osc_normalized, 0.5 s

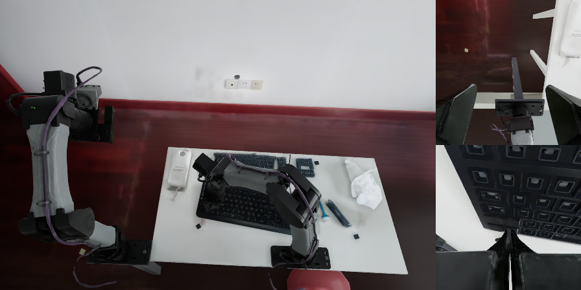R 160 16 26, -8 22 -97, -16 -97 -20, 0. L 272 350 312, 45 -1 -89, -1 -100 1, 87. Camera -135 -7 988, 51 -1 -86, 3 -100 2

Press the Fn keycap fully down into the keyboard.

[0.022, -0.045, 0.174, -0.032, -0.072, 0.085, 1.00, -0.116, -0.218, -0.153, 0.021, 0.064, -0.153, 0.30]
